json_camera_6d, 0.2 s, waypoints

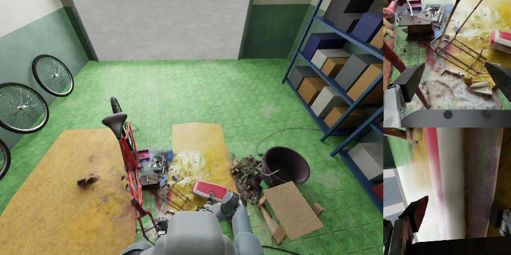R 174 597 1466, 26 -23 94, -16 95 28, 76. L -180 629 1164, -7 -21 97, 100 -8 6, 89. Camera 1548, -1 -67 -74
{"right": {"position": [0.174, 0.597, 1.466], "rotation": [0.952, 0.222, -0.212, -0.159, 0.947, 0.278], "gripper": 0.076}, "left": {"position": [-0.180, 0.629, 1.164], "rotation": [-0.062, -0.974, -0.216, 0.995, -0.077, 0.058], "gripper": 0.089}}

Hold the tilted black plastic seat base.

{"right": {"position": [0.174, 0.608, 1.471], "rotation": [0.952, 0.222, -0.211, -0.158, 0.946, 0.284], "gripper": 0.085}, "left": {"position": [-0.180, 0.629, 1.164], "rotation": [-0.062, -0.974, -0.217, 0.995, -0.076, 0.058], "gripper": 0.090}}
